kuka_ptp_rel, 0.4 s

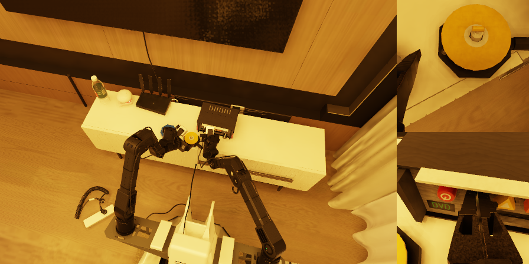R joints 44 149 -112 -53 -34 -12, 546 58 67, 96 15 -25, 15 -99 -1, 0. L joints -18 104 -45 -46 -4 15, 448 174 65, 69 -37 -62, -47 -88 0, 100. Camera -202 -51 1320, 49 12 -86, 24 -97 1

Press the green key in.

R: PTP_REL {A1 0.04, A2 0.01, A3 -0.05, A4 0.04, A5 -0.05, A6 -0.02}
L: GRIP(101.0)
